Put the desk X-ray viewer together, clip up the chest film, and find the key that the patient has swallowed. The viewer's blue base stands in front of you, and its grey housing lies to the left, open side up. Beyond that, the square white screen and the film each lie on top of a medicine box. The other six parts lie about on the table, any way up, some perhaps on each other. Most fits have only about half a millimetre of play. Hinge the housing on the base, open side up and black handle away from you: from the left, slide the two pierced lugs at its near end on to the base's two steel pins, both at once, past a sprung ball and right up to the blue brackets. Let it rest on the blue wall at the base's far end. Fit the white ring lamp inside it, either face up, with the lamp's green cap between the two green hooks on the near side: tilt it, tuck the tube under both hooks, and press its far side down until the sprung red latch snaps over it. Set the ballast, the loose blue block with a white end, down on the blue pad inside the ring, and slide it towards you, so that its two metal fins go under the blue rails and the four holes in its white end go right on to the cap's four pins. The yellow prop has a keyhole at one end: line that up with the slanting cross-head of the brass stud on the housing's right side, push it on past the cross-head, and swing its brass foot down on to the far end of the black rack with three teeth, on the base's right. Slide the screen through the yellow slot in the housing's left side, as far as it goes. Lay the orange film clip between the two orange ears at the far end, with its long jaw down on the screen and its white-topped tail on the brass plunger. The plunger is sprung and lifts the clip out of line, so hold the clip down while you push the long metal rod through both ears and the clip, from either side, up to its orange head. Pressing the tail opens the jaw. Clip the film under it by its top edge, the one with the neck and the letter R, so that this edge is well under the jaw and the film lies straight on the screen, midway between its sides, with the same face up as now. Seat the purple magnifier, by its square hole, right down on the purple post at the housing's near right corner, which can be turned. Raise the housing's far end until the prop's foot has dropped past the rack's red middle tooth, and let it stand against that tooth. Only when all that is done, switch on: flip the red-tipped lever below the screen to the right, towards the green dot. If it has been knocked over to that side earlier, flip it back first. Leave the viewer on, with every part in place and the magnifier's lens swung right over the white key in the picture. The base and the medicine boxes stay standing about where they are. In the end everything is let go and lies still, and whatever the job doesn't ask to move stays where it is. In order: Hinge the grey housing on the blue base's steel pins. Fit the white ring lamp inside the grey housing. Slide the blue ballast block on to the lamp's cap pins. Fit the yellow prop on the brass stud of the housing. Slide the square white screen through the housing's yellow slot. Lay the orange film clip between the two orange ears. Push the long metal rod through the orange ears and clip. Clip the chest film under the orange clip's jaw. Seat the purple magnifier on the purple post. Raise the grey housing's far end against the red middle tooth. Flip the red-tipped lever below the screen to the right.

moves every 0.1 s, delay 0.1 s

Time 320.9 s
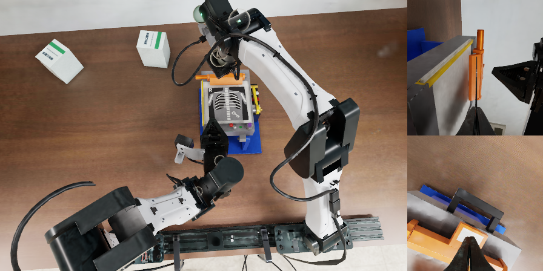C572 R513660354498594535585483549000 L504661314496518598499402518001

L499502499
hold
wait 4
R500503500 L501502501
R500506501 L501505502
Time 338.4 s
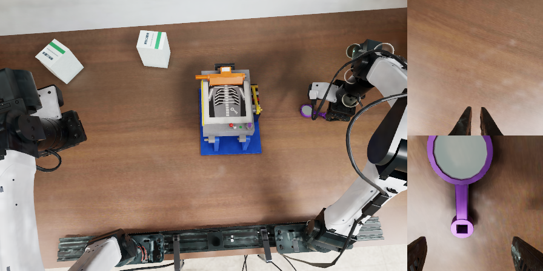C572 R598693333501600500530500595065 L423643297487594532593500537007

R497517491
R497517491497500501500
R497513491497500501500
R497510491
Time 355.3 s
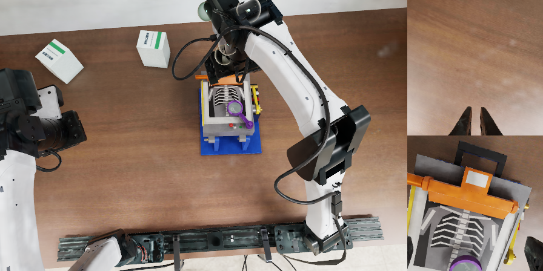C572 R516654344497598520597498525086 L423643297487594532593500537007

R499508532508517503500
R499507530508515503500
R501504525506513502500
R503503520505511501500
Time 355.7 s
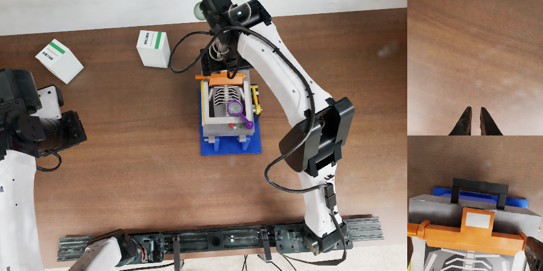C572 R513660351497597525599500514086 L423643297487594532593500537007

R504501518505509501500
R505500516505508501500
R506501513504507500500
R507503511503506500500
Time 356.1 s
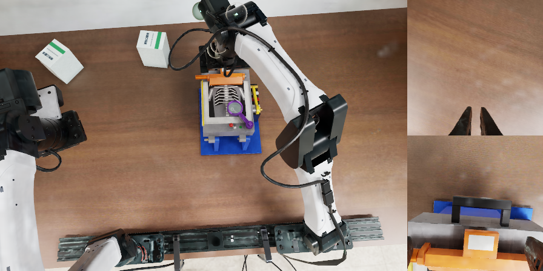C572 R512662355497596528600501509086 L423643297487594532593500537007

R507507510502505499500
R507509509501505499500
R507508508501505499500
R508506506501505499500
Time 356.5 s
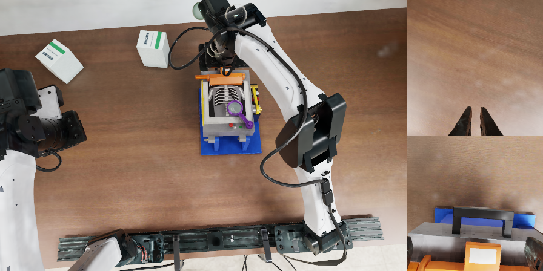C572 R512664357496595530600502508086 L423643297487594532593500537007

R508503505500505498500
R508501504500505498500
R508498505501505499500
R507494507503505500500
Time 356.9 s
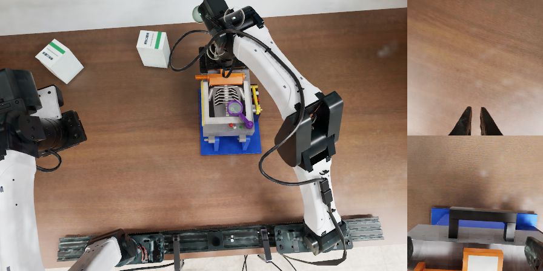C572 R512667357497596529600501507086 L423643297487594532593500537007

R507493507503504500500
R506493506503504500500
R503493504502502500500
R500494503
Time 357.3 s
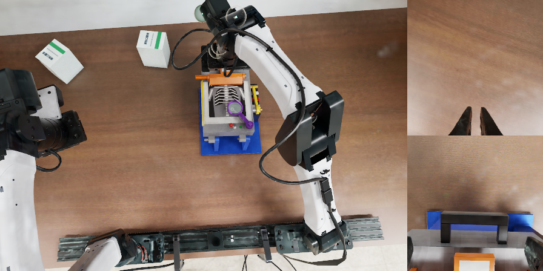C572 R514667358499596529600500504086 L423643297487594532593500537007

R499494502
R500498500
hold
hold
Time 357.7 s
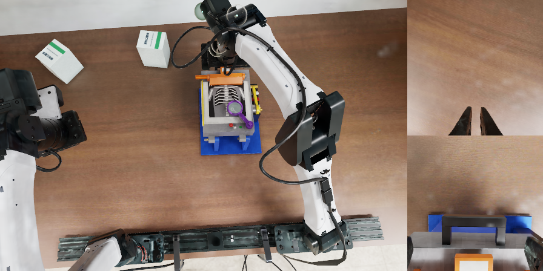C572 R514666359498595531600501503086 L423643297487594532593500537007

R500504502
R500508503
R501511504
R501512503
R502516501
R502519500498500498500
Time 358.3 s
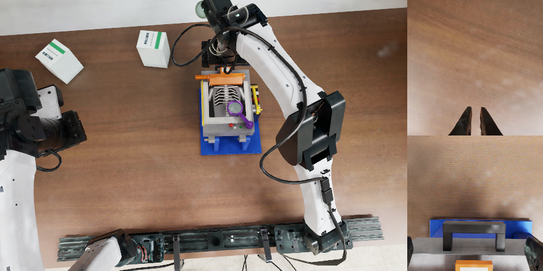C572 R514665361497594533600502502086 L423643297487594532593500537007

R502522500497500498500
R502523499497500498500
R502524499496500498500
R503522498496500498500
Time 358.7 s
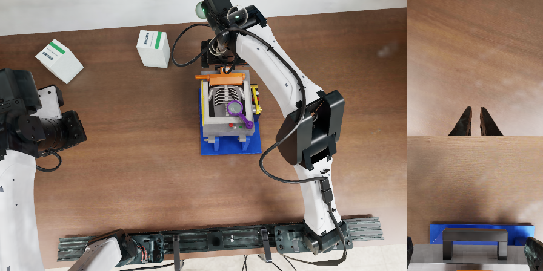C572 R513666362497594534600502502086 L423643297487594532593500537007

R503519497496500498500
R502516497497500498500
R502515497497500498500
R502515497497500498500
R502515497497499498500
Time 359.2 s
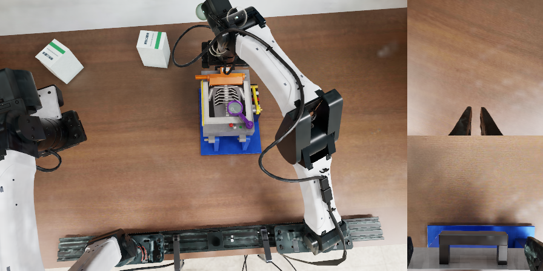C572 R514668362498594534600502502086 L423643297487594532593500537007

R501514497497499499500
R501510498
R500504499
hold
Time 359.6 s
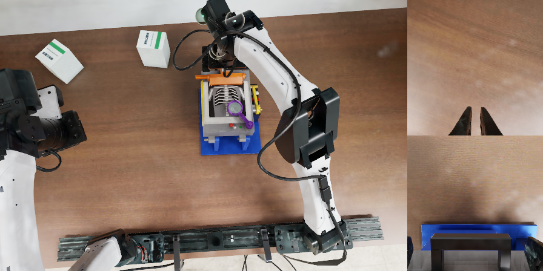C572 R514672361499595531600500502086 L423643297487594532593500537007

hold
hold
R499499500500500500460
R499499500500500500460
R499499500500500500460
